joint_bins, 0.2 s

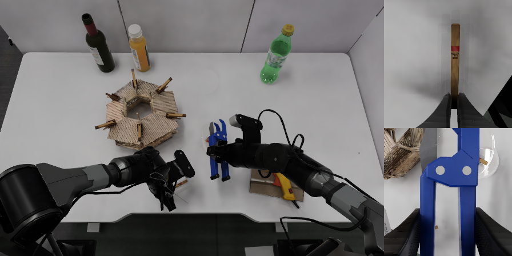R joints 32 84 -42 38 25 4, 258 -80 137, 34 52 -79, 3 -84 -54, 47. L joints -51 102 -52 -1 42 9, 175 68 39, -4 -4 -100, -88 -47 5, 6. Camera -5 -8 859, 42 0 -91, 1 -100 0

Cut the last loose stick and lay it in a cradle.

128 128 128 128 128 128 119 137 126 124 111 131 123 0
